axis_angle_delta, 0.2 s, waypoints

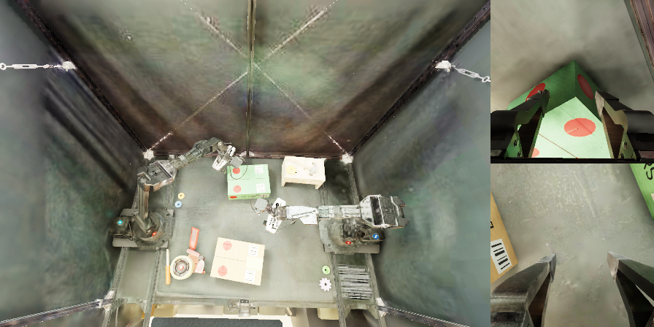R 47 -96 115, 12 34 -93, 92 -38 -2, 53. L 320 107 83, -14 -20 -97, 84 -54 0, 54. Camera -175 8 1137, 44 0 -90, 2 -100 1

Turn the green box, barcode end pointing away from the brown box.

right position: 4.9 -1.1 0.8; rotation: -0.35 0.10 -0.93 4.3; gripper: 5.5
left position: 0.0 0.0 0.0; rotation: -0.28 -0.39 -0.88 0.1; gripper: 5.5
